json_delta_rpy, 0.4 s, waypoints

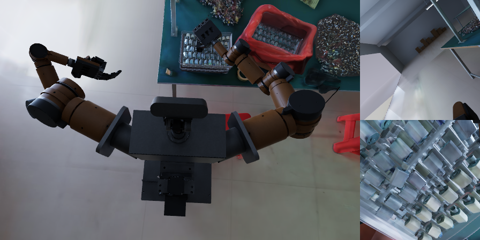R 677 -114 112, 14 -5 -99, -99 -2 -14, 39, tips -95 -77 146, -96 -116 150, -73 -134 147, -37 -90 42, -19 -109 35. L 440 519 206, 93 4 -35, 4 -100 0, 151, tips -94 46 167, -183 208 115, -160 232 111, -37 90 43, -18 109 35. Camera -223 -6 1337, 26 0 -97, 5 -100 1

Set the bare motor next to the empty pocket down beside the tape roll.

{"right": {"position": {"x": -0.3, "y": 0.8, "z": -13.6}, "rotation": {"roll": 0.1, "pitch": 0.1, "yaw": 0.0}, "grip": 0.25, "thumb": {"thumb_x": 0.3, "thumb_y": -1.9, "thumb_z": -2.0}, "index": {"index_x": -0.5, "index_y": -0.6, "index_z": 0.1}, "middle": {"middle_x": 0.0, "middle_y": 0.1, "middle_z": -0.1}, "ring": {"ring_x": -0.1, "ring_y": -0.1, "ring_z": -0.1}, "little": {"little_x": -0.3, "little_y": -0.2, "little_z": -0.4}}, "left": {"thumb": {"thumb_x": 0.1, "thumb_y": 0.0, "thumb_z": 0.0}, "index": {"index_x": 0.3, "index_y": -0.2, "index_z": 0.4}, "middle": {"middle_x": 0.4, "middle_y": -0.3, "middle_z": 0.5}, "little": {"little_x": -0.4, "little_y": 0.2, "little_z": -0.7}}}
